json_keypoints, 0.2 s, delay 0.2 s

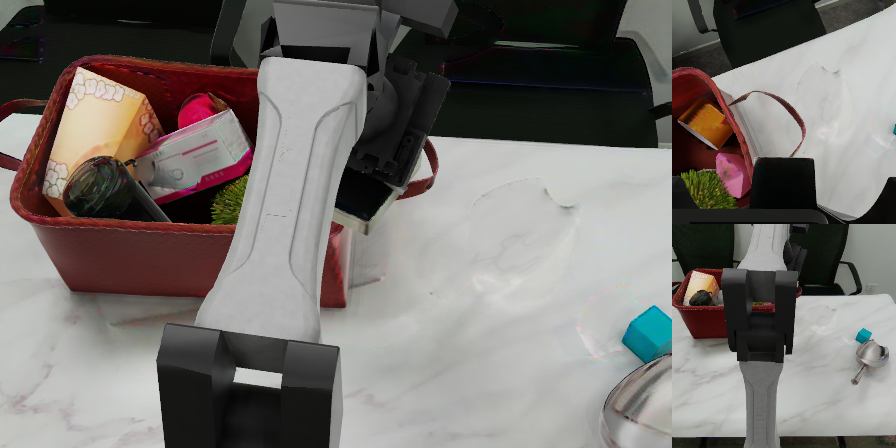R 424 -216 228, 41 -43 -81, -70 -71 3, 49. Camera -90 -47 805, 62 -16 -77, -25 -97 0
{"arm": {"points": [375.2, -164.7, 324.9, 448.3, -191.3, 227.2, 399.9, -240.8, 229.0]}}

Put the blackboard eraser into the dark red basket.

{"arm": {"points": [383.8, -131.3, 342.5, 451.4, -158.9, 246.4, 437.8, -180.9, 246.7]}}
